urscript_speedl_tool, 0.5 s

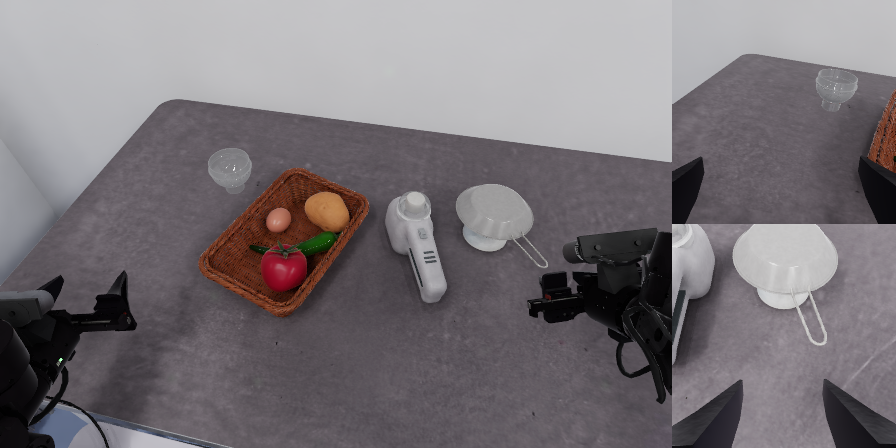R 308 484 322, -8 66 75, 99 -4 13, 47. L -337 487 322, 1 21 98, 100 -9 1, 88. Camera 631, 0 75 66, 100 0 0

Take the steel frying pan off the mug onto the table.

speedl(in_tool([0.056, 0.040, 0.065, 0.14, -0.37, -0.15]), a=5) # right
rq_move(122) # right
speedl(in_tool([0.000, 0.000, 0.000, 0.00, 0.00, 0.00]), a=5) # left
rq_move(0) # left
